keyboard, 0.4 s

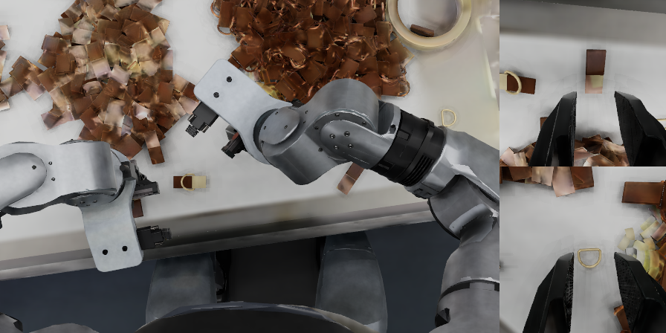R -31 688 109, -36 89 28, 63 1 78, 29. L -166 687 22, 1 100 -6, -98 -1 -20, 28. Camera 715, -3 100 8, 100 3 0

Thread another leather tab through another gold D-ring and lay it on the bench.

R> f13 s2 q2 l1 x1 L> d1 f14 s3 e1
